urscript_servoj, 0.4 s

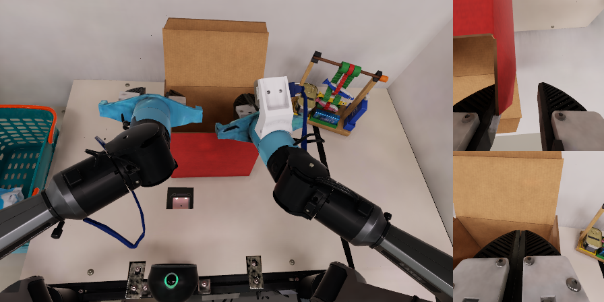R joints 47 70 -57 -62 40 73, 347 -106 281, 90 16 -41, 17 -99 0, 0. L joints -57 88 -81 55 65 112, 358 74 278, 84 7 -54, -2 99 10, 39. Camera 2 -1 711, 47 -12 -88, -5 -99 10
servoj([0.8150, 1.2140, -0.9959, -1.0778, 0.6974, 1.2794]) # right
rq_move(255) # right
servoj([-0.9929, 1.5395, -1.4079, 0.9530, 1.1259, 1.9545]) # left
rq_move(148) # left

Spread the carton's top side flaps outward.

servoj([0.7958, 1.2016, -0.9893, -1.0536, 0.6797, 1.2528]) # right
servoj([-0.9795, 1.5145, -1.3897, 0.9563, 1.1137, 1.9626]) # left
rq_move(146) # left
